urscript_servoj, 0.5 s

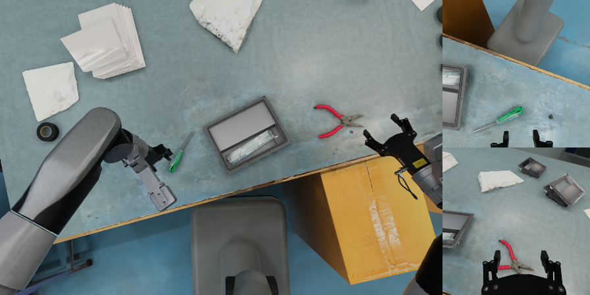R joints -5 35 26 -118 8 48 50, 464 -323 194, 80 36 -48, 48 -87 13, 69. L joints -118 46 139 -87 -24 -29 -67, 390 251 115, -20 -17 -96, -59 81 -3, 42. Camera 381 81 908, 6 0 -100, -2 -100 0
servoj([-0.0936, 0.6067, 0.4518, -2.0579, 0.1452, 0.8397, 0.8717]) # right
rq_move(0) # right
servoj([-2.0580, 0.8005, 2.4190, -1.5170, -0.4227, -0.5032, -1.1615]) # left
rq_move(99) # left

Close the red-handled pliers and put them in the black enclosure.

servoj([0.1116, 0.9231, 0.1471, -1.8561, 0.0978, 0.7654, 1.0419]) # right
rq_move(95) # left
